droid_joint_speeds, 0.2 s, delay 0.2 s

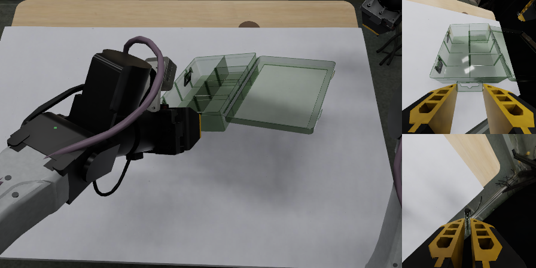R joints -9 139 138 -76 2 -58, 513 -312 117, 22 -6 -97, 74 -64 21, 7. L joints -27 71 46 -25 12 -26, 283 45 146, 48 -47 -74, -22 -88 41, 40. Camera -1 0 706, 43 2 -90, 1 -100 -1

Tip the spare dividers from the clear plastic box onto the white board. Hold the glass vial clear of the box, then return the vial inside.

[0.00, 0.03, 0.06, -0.04, 0.01, 0.01, 0.97, 0.23, 0.12, 0.34, -0.38, 0.33, -0.45, 0.73]
